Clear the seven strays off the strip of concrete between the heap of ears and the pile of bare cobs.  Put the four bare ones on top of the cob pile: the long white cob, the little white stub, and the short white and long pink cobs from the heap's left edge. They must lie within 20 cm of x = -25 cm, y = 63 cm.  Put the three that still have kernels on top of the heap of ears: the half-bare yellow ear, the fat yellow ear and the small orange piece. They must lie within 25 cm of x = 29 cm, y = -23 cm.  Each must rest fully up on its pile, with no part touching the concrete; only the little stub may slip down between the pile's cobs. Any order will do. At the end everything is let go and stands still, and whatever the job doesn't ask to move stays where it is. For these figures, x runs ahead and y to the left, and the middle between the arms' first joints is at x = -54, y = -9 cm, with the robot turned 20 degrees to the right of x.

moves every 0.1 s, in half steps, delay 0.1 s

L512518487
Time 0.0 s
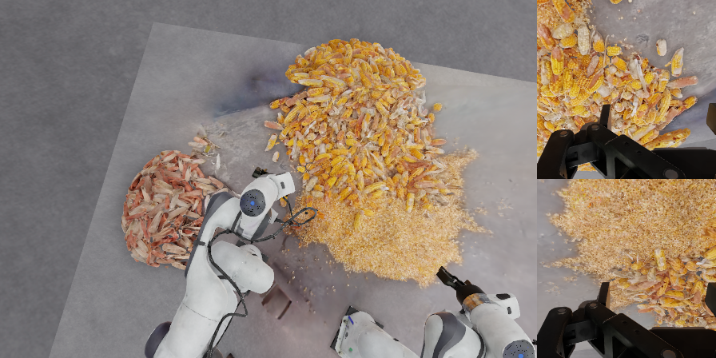C578 R662750220522589540413500549088e577703098 L508751309521590539414498551089e444704174

L521538472
L540568449500508506500
L556588430500516511500
L573606408497532519495
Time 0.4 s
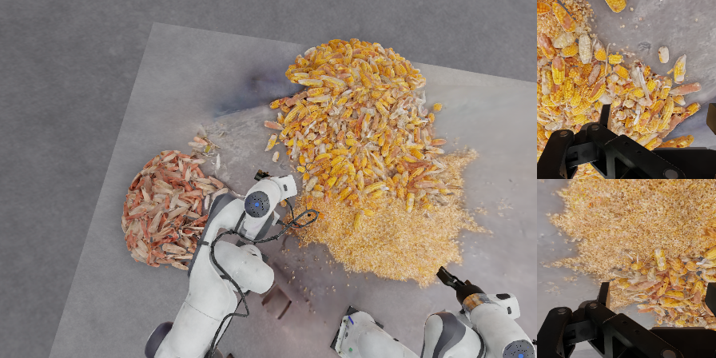C578 R662750220522589540413500549088e577703098 L510758306519591537415496553089e443704175

L580616394495546526495
L581618392491560532491
L580618394488570535500
L576618405485576536492
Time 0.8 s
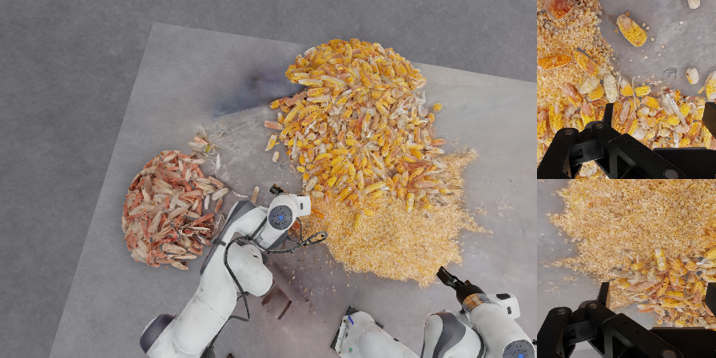C578 R662750220522589540413500549088e577703098 L521775292512595530430487570082e439702179

L574620412481578538500
L572626417476580538492
L569632420474580538500
L563646427473578535493
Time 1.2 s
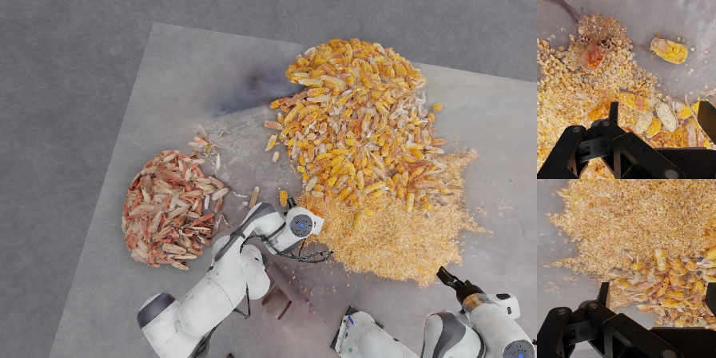C578 R662750220522589540413500549088e577703098 L530793278503598518464484592074e440693193

L558654431472576533500
L546650449474564528500
L535644464477552522500
L523618482483534516500
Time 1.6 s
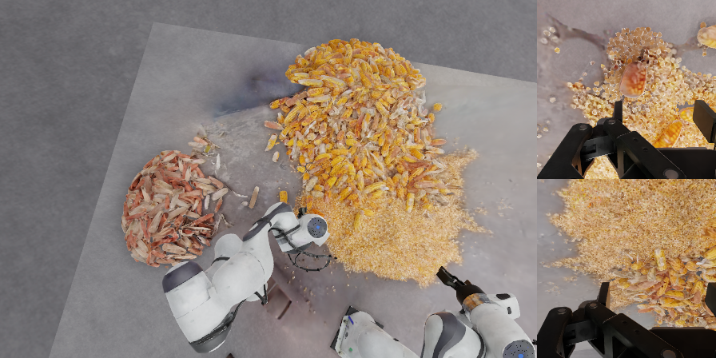C578 R662750220522589540413500549088e577703098 L537815267494600507501493600068e458680213

L513596495489522511500
L508556503494514507500
L507526508499510503500
L506504510500506500500
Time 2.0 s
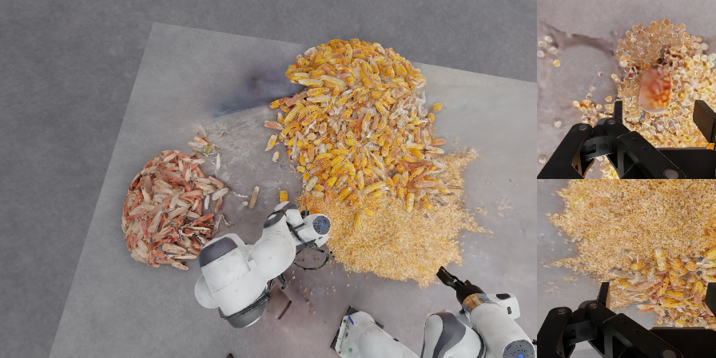C578 R662750220522589540413500549088e577703098 L538830265488599501511501599068e478677226

L506492510504506499500
L504490509504506499500
L503492507504506499500
L503492507
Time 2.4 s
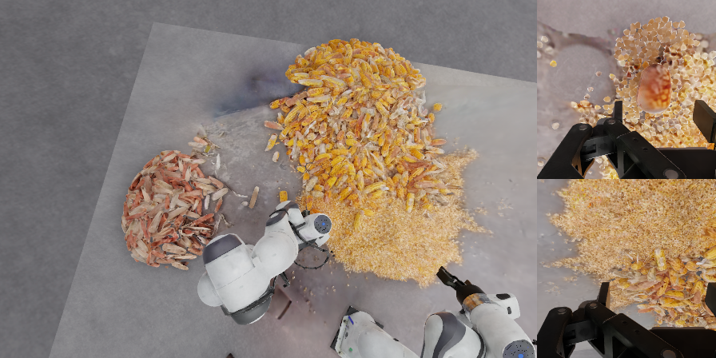C578 R662750220522589540413500549088e577703098 L539830265488599501512501599068e480677228

L501492504
L501494502
L500494500
L499494498
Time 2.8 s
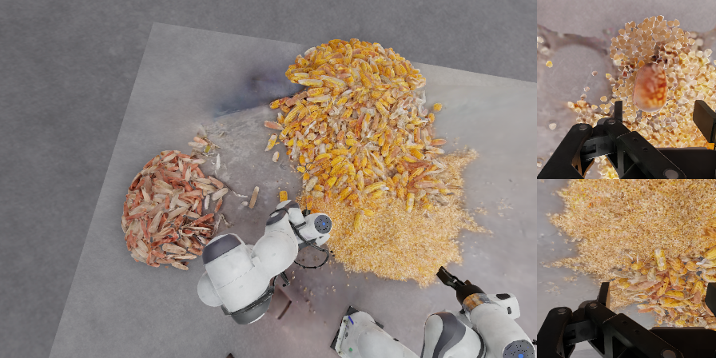C578 R662750220522589540413500549088e577703098 L539830266488599502514500599068e480677228

L497496499
L497498497
L494500496
L494502496
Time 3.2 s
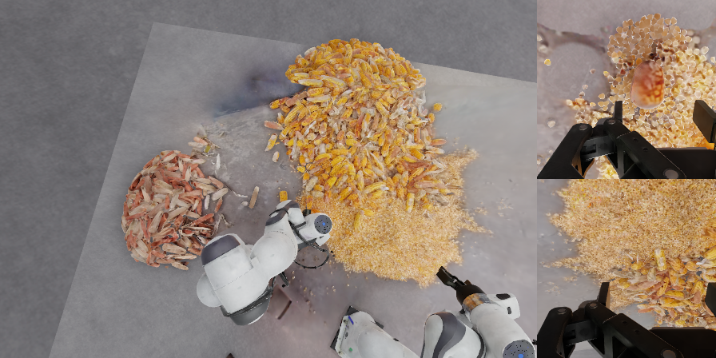C578 R662750220522589540413500549088e577703098 L540829266489599502514499599068e479677227

L494502496
L497500497
hold
hold
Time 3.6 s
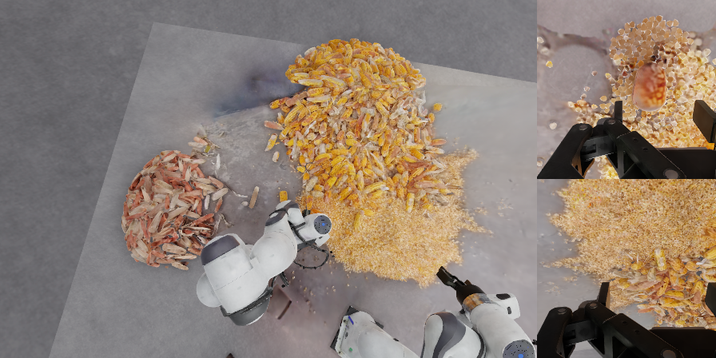C578 R662750220522589540413500549088e577703098 L539830266489599502514499599068e479677228

hold
L496520501496500500500
L493540503
L491556504494502500500
L493570503494502500500
L494570502
L494566502
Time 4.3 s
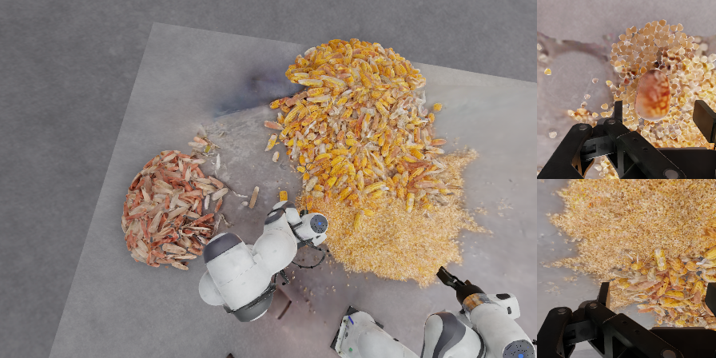C578 R662750220522589539413500549088e577703098 L537833266490599501515501599068e482677230

L498552505496500501481
L500538506498498501481
L504526509498496501482
L504518511
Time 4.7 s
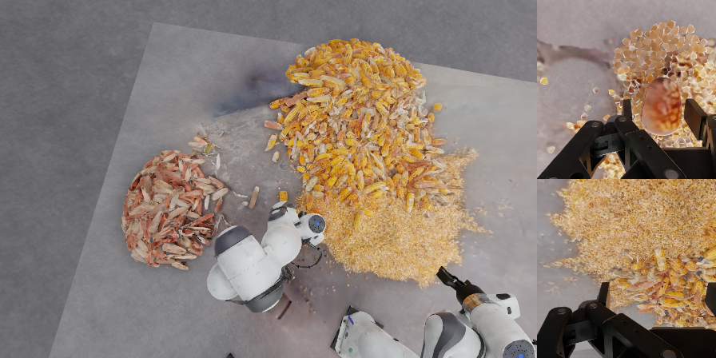C578 R662750220522589539413500549088e577703098 L536839265489599500517502599051e488678234

L504516511
L506516510
L506516510
L507516506
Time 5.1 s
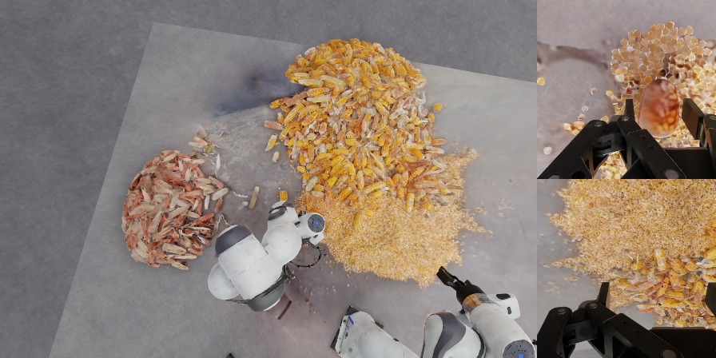C578 R662750220522589539413500549088e577703098 L536839266489599500515502599050e489678235

L505512502
L504506499
L503502497
L501496497502500499460
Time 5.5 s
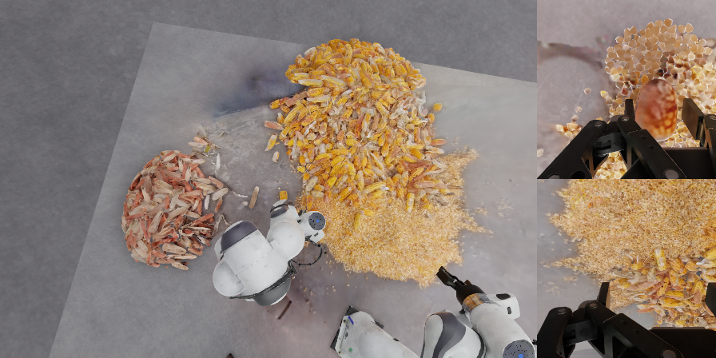C578 R662750220522589539413500549088e577703098 L537841267489599499515503599050e492679237

L499494498502500499460
L497492499502500499460
L497492499502500499461
L500474500502500499461
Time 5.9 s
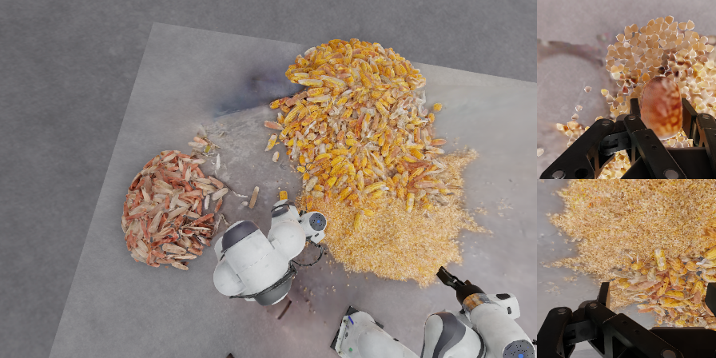C578 R662750220522589539413500549088e577703098 L537842266488599499515503599040e492679237

L502458499502500499461
L507424501
L510396503500496500490
L526364517501486497490
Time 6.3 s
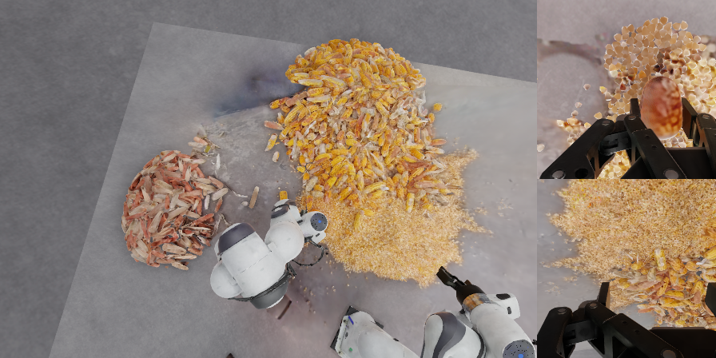C578 R662750220522589539413500549088e577703098 L537838267488599500515502599040e488678234

L544346528501476493490
L569352554503464490490
L588370574503452490490
L603410601501440491490
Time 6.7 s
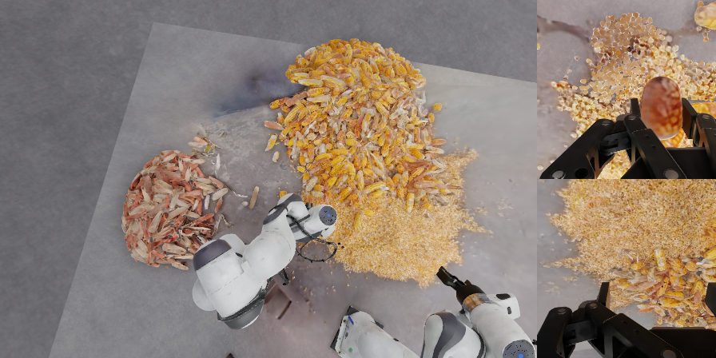C578 R662750220522589539413500549088e577703098 L544818275489599503502497600040e475677225

L613446619497434493490
L619482629495428493490
L626510637493424494490
L632526639491422493490
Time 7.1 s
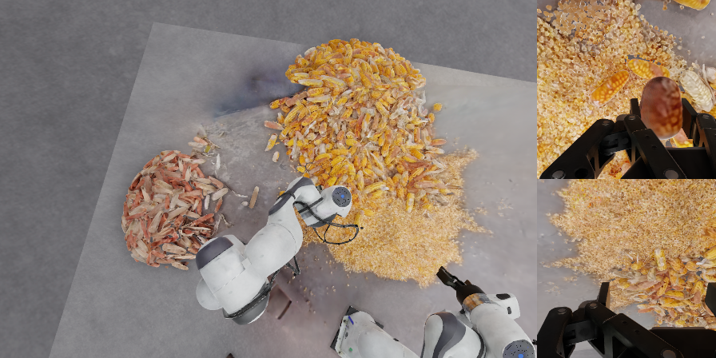C578 R662750220522589539413500549088e577703098 L557805294495600506469492595040e480677229

L637530641491420493490
L637528643490422491490
L636522644492422490490
L636520644492426490490
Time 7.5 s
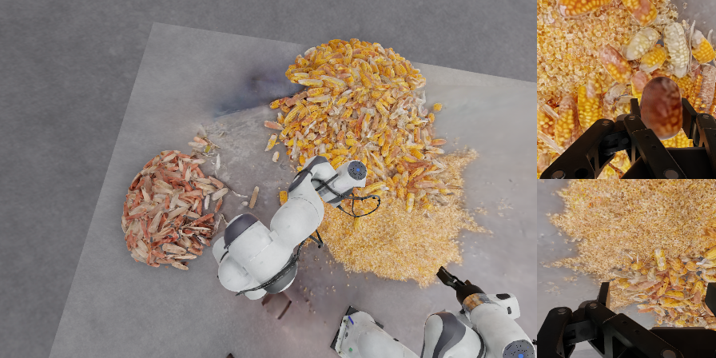C578 R662750220522589539413500549088e577703098 L574806316498600506434494575040e497682245

L634520644493430492490
L630526635491440493490
L625534628491446493490
L610548607491458493490
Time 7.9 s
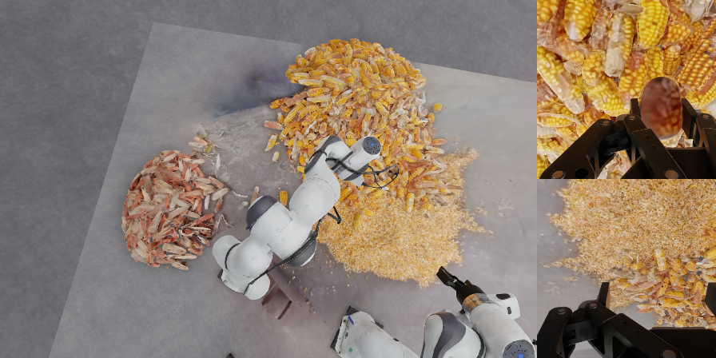C578 R662750220522589539413500549088e577703098 L590807337500600506412497547040e510692258

L596558588491468495490
L571566553490480496490
L552566527490488497490
L535556505490494497490
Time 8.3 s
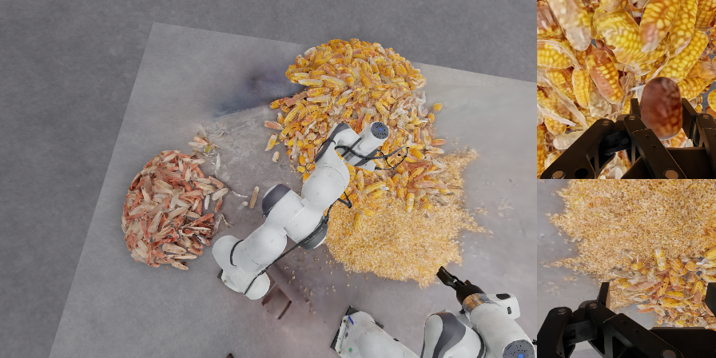C578 R662750220522589539413500549088e577703098 L600814351502600506405500532040e520704268

L526544494493498499490
L522532489492500497490
L519526488494500496490
L519526488494500496490
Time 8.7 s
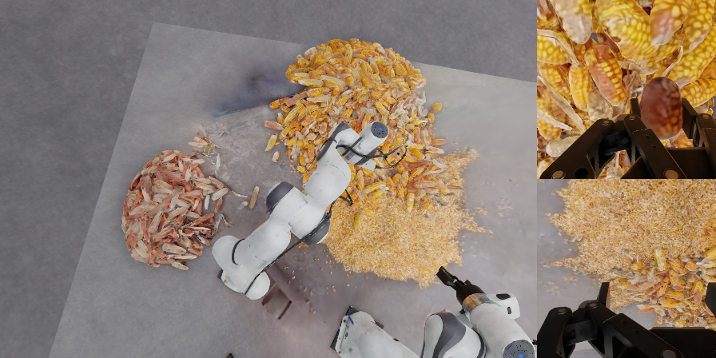C578 R662750220522589539413500549088e577703098 L602819353501600505405499531040e523709271

L519526488494500496490
L519528488494500496490
L519528488494500496490
L520526490494500496490
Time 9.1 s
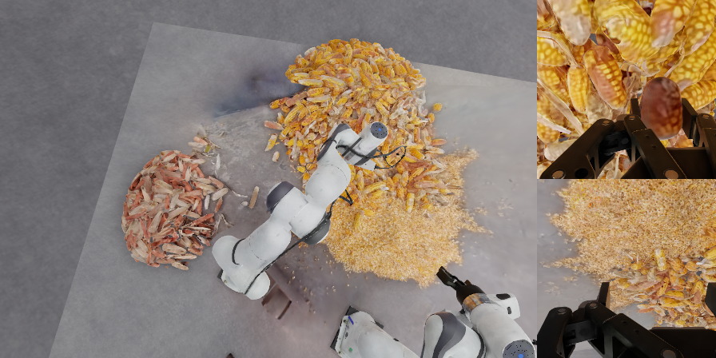C578 R662750220522589539413500549088e577703098 L602821352500600504405499531040e523710271

L520526490494500496490
L522522489496500495490
L522518489496500495490
L522516489496500495490
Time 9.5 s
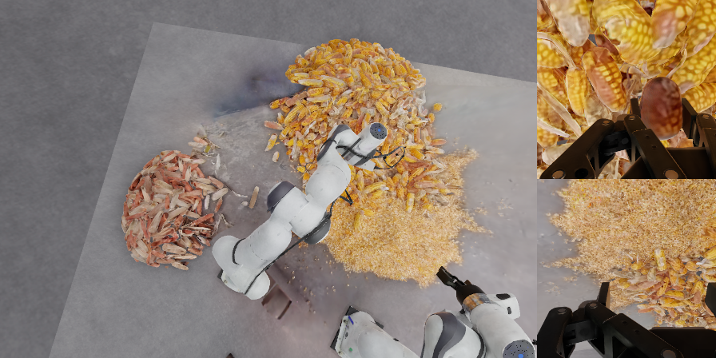C578 R662750220522589539413500549088e577703098 L602822353500600505405499531040e524710271

L519516488494500496490
L519516488494500496490
L517514489
L514510492
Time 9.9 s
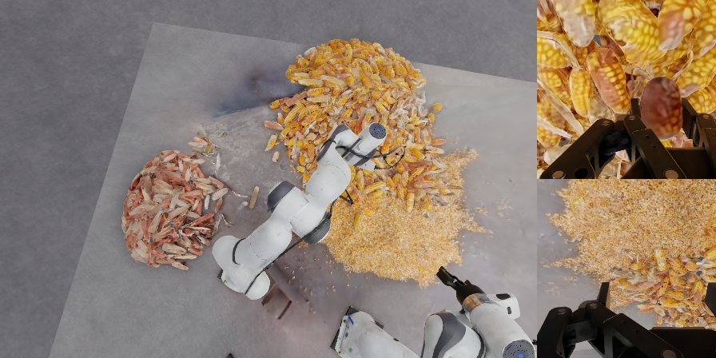C578 R662750220522589539413500549088e577703098 L603823352502600503404501529040e524711271

L507504497
hold
L499498503
L496496501
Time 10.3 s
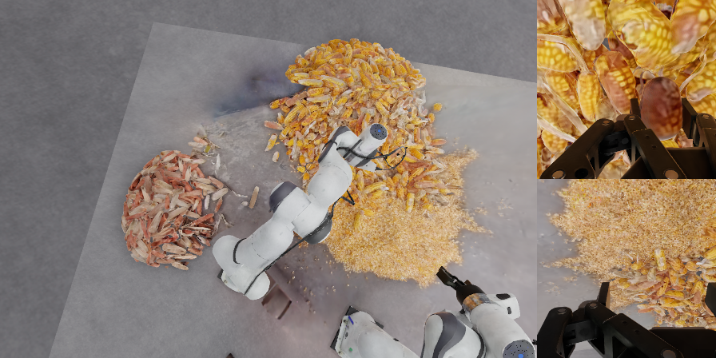C578 R662750220522589539413500549088e577703098 L605824351503600502405502530040e525712271

L496498501
hold
hold
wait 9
L499498498500500500516
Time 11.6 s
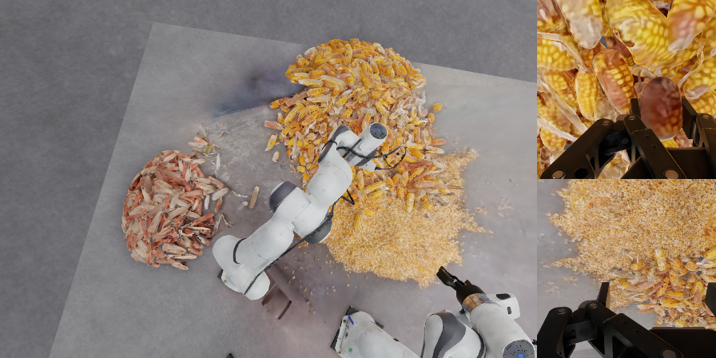C578 R662750220522589539413500549088e577703098 L604824351502600502405502531040e525712271

L499498498500500500516
L499496498500500500516
L499494498500500500512
L499470496
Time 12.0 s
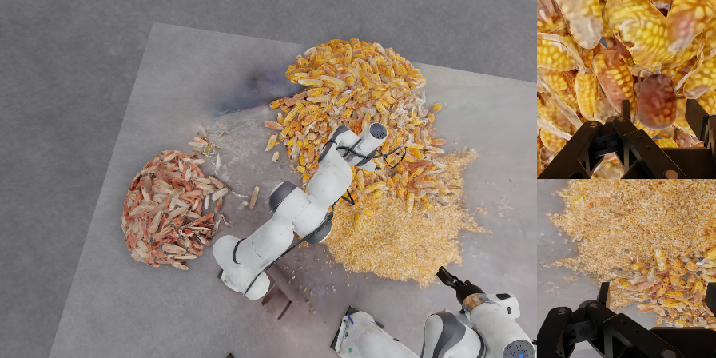C578 R662750220522589539413500549088e577703098 L604824351502600502405502531056e525712271

L497448497
L462430476500498500500
L428424456500496500500
L380438428498492501500
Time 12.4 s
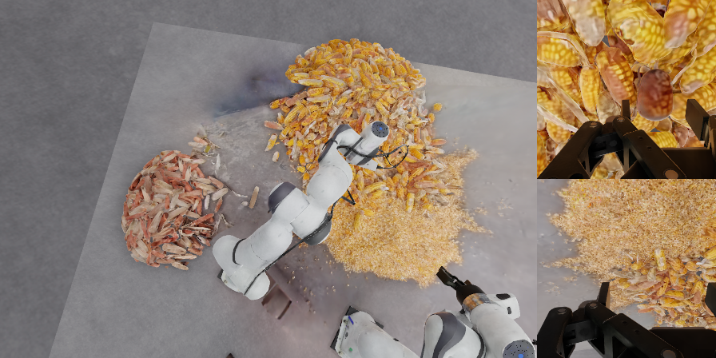C578 R662750220522589539413500549088e577703098 L604819351503600502405502531056e523709270

L343454404499490503500
L322472391500486500500
L315484383500484500500
L313492379500482500506
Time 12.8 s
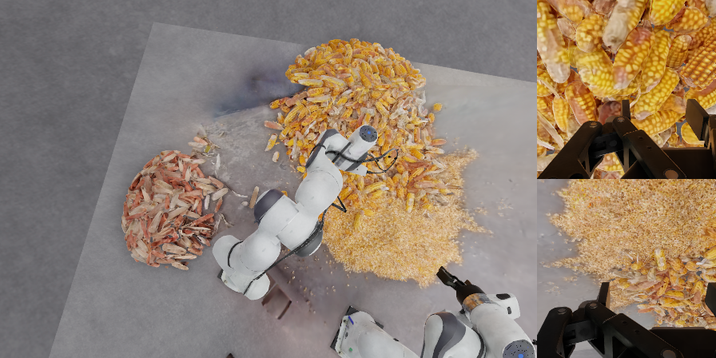C578 R662750220522589539413500549088e577703098 L586812341501600500404501527056e513695261

L315492378502480499506
L321492382504478499508
L322490386504480499500
L323492388504480500505
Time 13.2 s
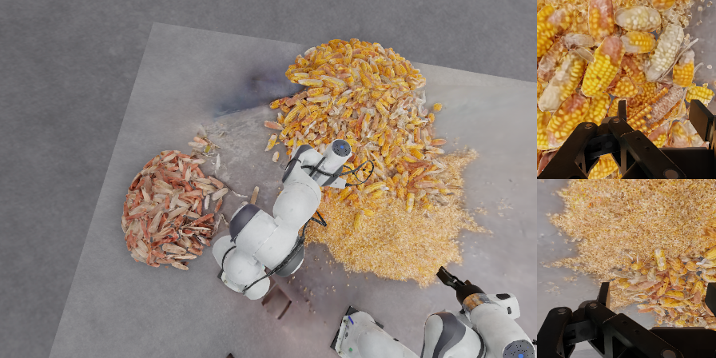C578 R662750220522589539413500549088e577703098 L561813325500600498402501518063e497683249

L323494392506482500500
L327508397509484501500
L332522399509486501500
L362548415509488501500
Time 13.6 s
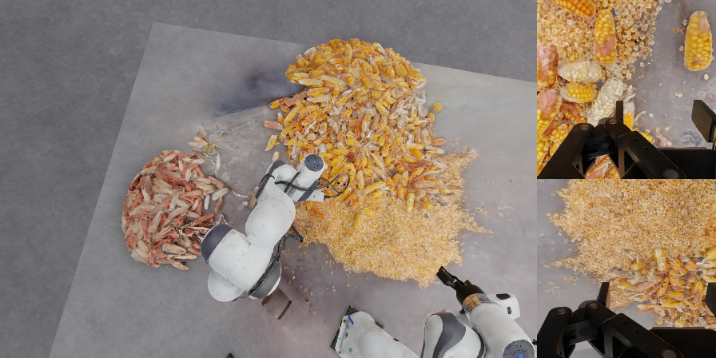C578 R662750220522589539413500549088e577703098 L536814310500600496400500508067e482678238

L391568432509490501500
L434574460509494501500
L466572479509496501500
L486548497507500501500
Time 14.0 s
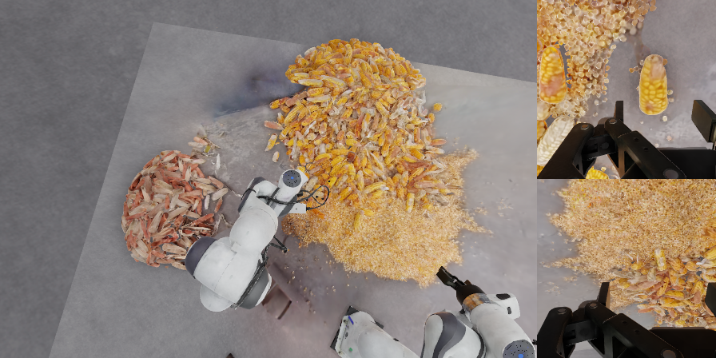C578 R662750220522589539413500549088e577703098 L520824300501600496400501503067e475677232

L494530507507500501500
L497516510505500502500
L500506511505500502500
L502502510
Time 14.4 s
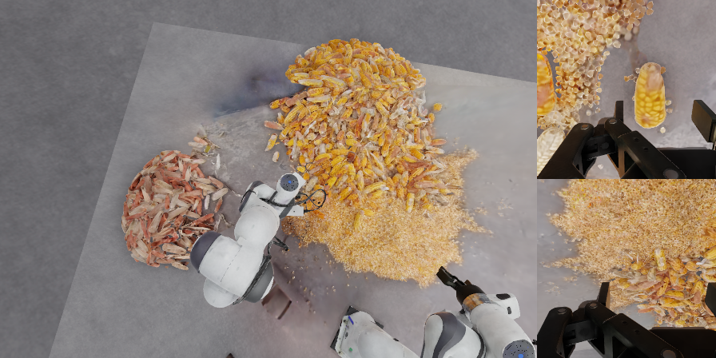C578 R662750220522589539413500549088e577703098 L519828299500600497400500503067e477677235

L502500510507500501500
L501502508
L500502504
L498504501
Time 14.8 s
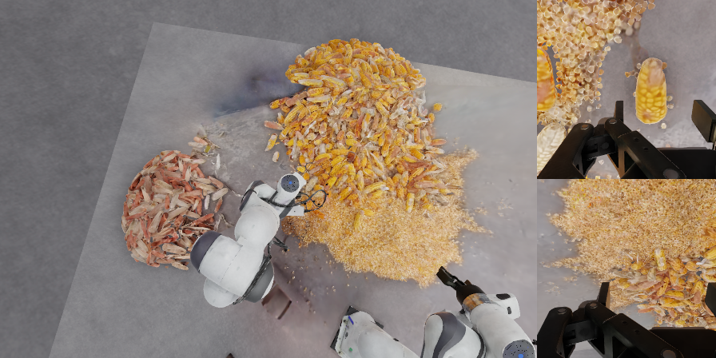C578 R662750220522589539413500549088e577703098 L519828300500600499400500503067e478677235

L497504499
hold
hold
hold
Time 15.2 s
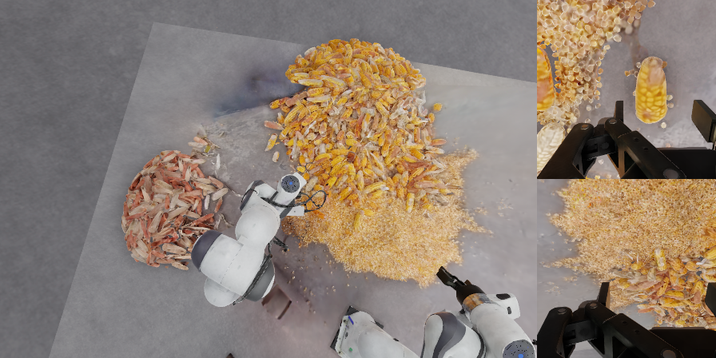C578 R662750220522589539413500549088e577703098 L519829300500600500400500503067e478677236

hold
hold
hold
hold
L503518507
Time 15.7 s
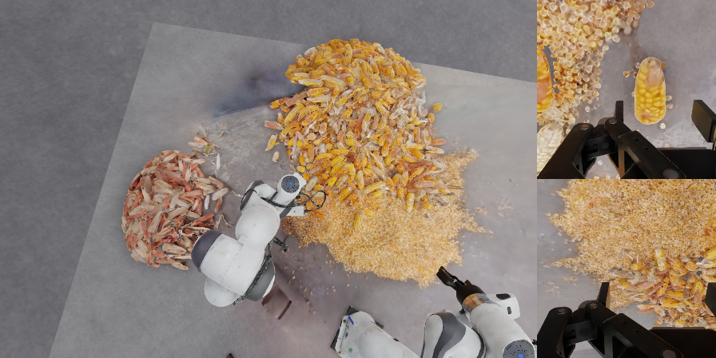C578 R662750220522589539413500549088e577703098 L519829300500600500400500503067e478677236

L503538514
L503560514
L501576508
L499572503
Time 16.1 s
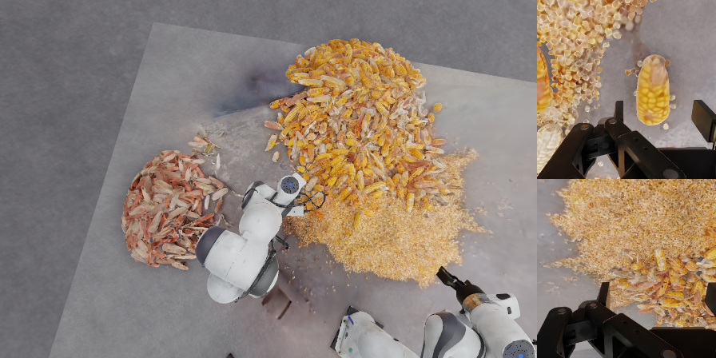C578 R662750220522589539413500549088e577703098 L519833301500600502400500503067e482678239

L499562498
L503538501496502500484
L507518506496502500484
L508506510497502499485
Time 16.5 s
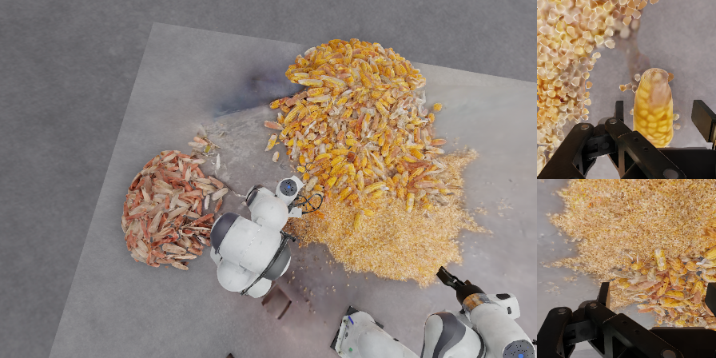C578 R662750220522589539413500549088e577703098 L518841300499600500400499502059e489681247

L506498510
L506498509
L505500507
L504500505
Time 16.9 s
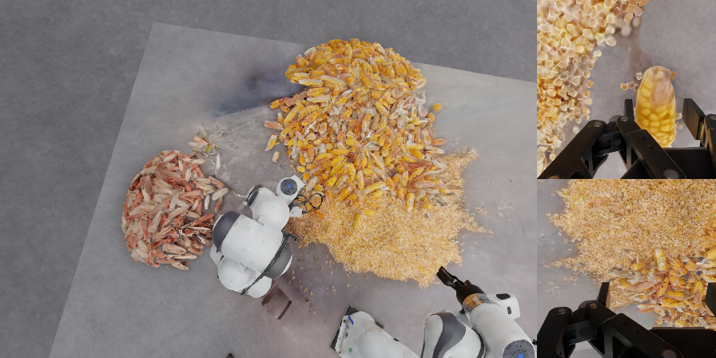C578 R662750220522589539413500549088e577703098 L518841300499600500400499503050e490681248

L503502501
L504502499
L503502497
L503502497
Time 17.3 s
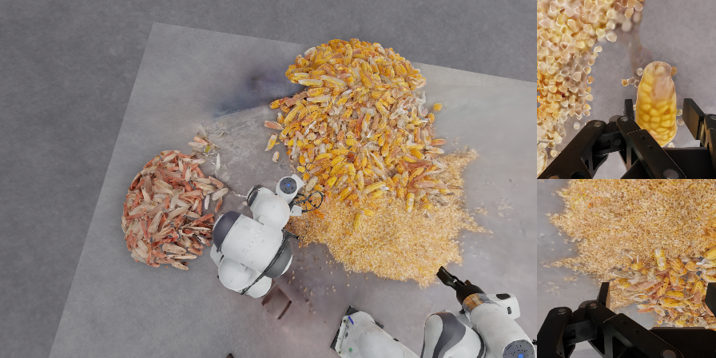C578 R662750220522589539413500549088e577703098 L519841301500600500400500503050e490681248

L502500499500500500460
L500500500500500500460
L498498501500498500460
L498498501500498500463
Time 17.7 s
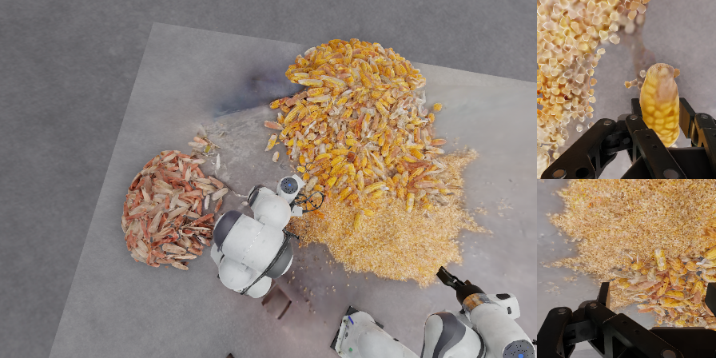C578 R662750220522589539413500549088e577703098 L519842301500600500400500504038e490681248

L498480501500498500463
L498460501500498500463
L501424504
L506390504502500499490
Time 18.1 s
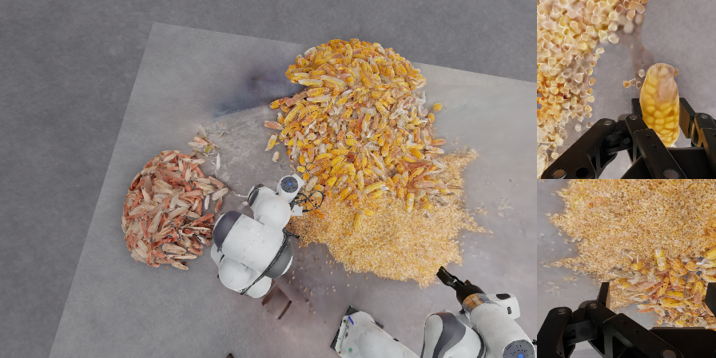C578 R662750220522589539413500549088e577703098 L519841301499600498400499503038e489681247

L525354520504504499490
L539332534506508498490
L570342562507512497490
L596364584508516499490
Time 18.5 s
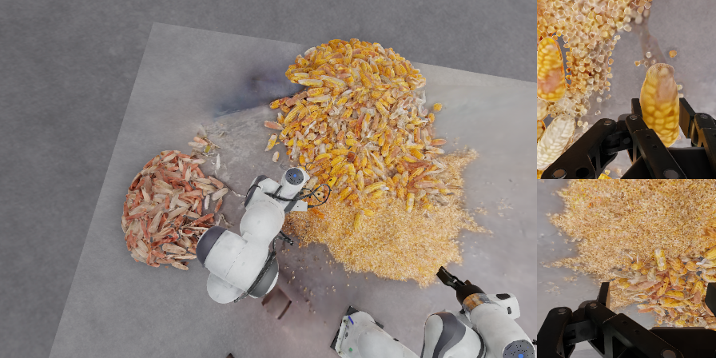C578 R662750220522589539413500549088e577703098 L524824304500600496400500505038e480678238

L617412604507520501490
L633452617504524505490
L642488628502524506490
L650512636499524507490
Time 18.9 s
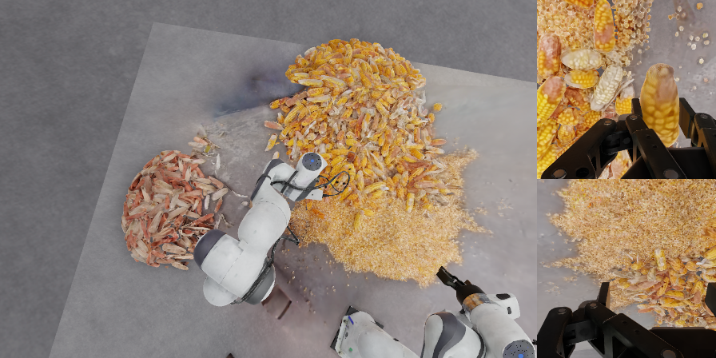C578 R662750220522589539413500549088e577703098 L541807317502600500401502515038e481678237

L652526641498522505490
L653526643498522505490
L647528639500518504490
L639526636500516504490
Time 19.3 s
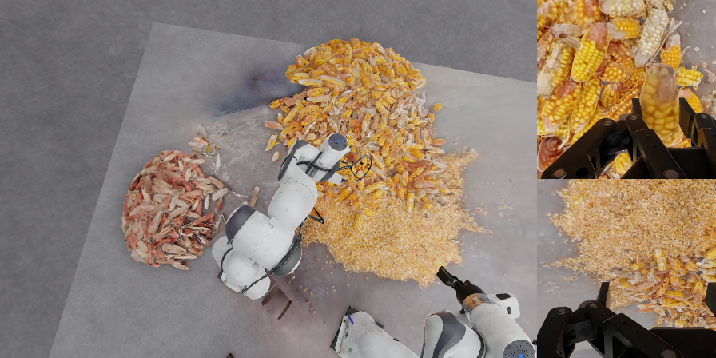C578 R662750220522589539413500549088e577703098 L563808335501600500403501526038e499685252

L616534617499512503490
L598540603501510502490
L560550575500506500490
L532552552
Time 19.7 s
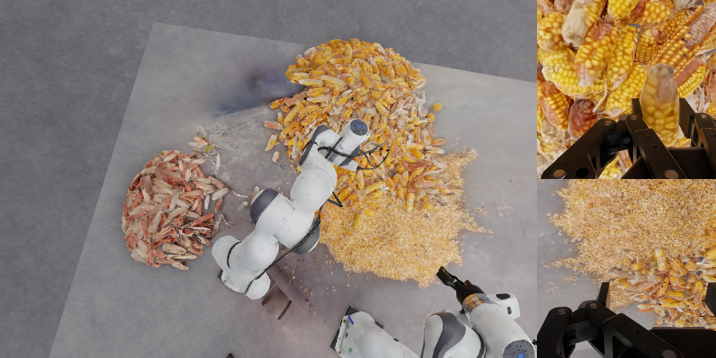C578 R662750220522589539413500549088e577703098 L581813349500600500406500533038e513697264

L507542534
L497530525
L494518522
L492512523
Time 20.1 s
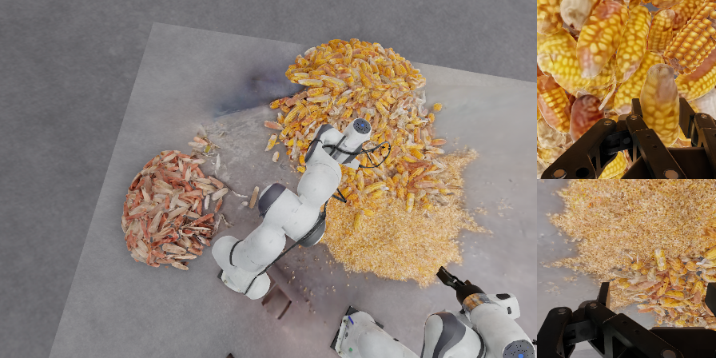C578 R662750220522589539413500549088e577703098 L585821351499600498406499534038e518703269

L492510523
L492512523
L494512522
L493512520
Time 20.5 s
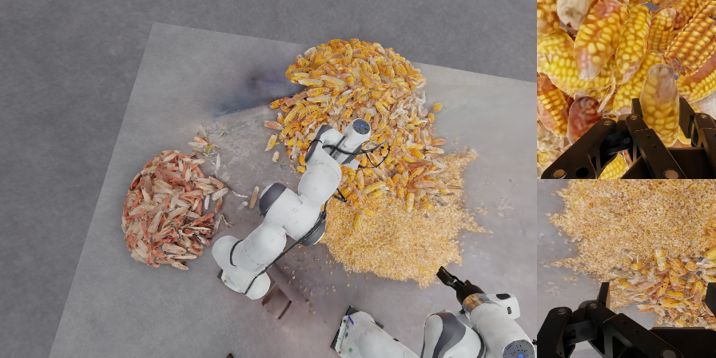C578 R662750220522589540413500549088e577703098 L585822352499600498406499534037e518704269

L493512520
L493510520
L493506520
L493504520
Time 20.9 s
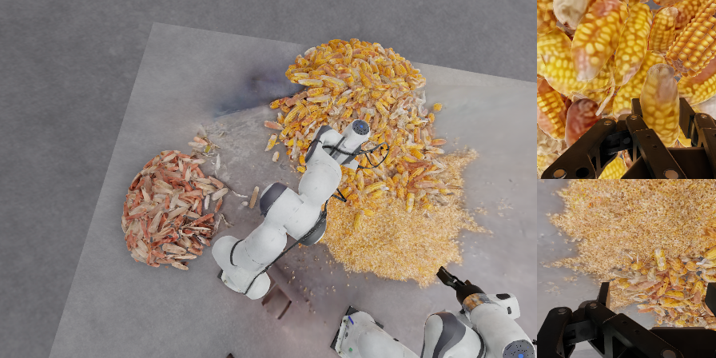C578 R662750220522589540413500549088e577703098 L585824352498600498406499534037e519704270

L493502520
L493500520
L494500517
L494500511
